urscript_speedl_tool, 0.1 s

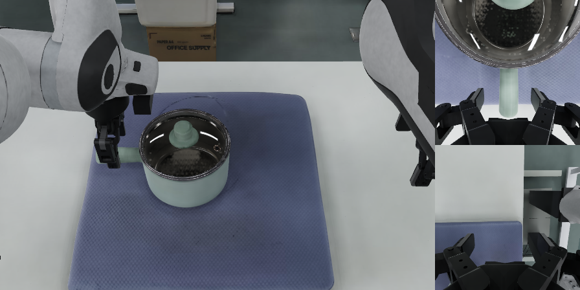R 252 527 419, 0 100 -1, -2 -1 -100, 85. L -177 702 573, 0 100 0, -1 0 -100, 64. Camera 839, 0 77 63, 100 0 0

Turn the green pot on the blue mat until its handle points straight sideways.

speedl(in_tool([0.000, 0.000, 0.000, 0.00, 0.00, 0.00]), a=5) # right
rq_move(0) # right
speedl(in_tool([-0.012, -0.001, -0.212, 0.00, 0.00, 0.00]), a=5) # left
rq_move(1) # left
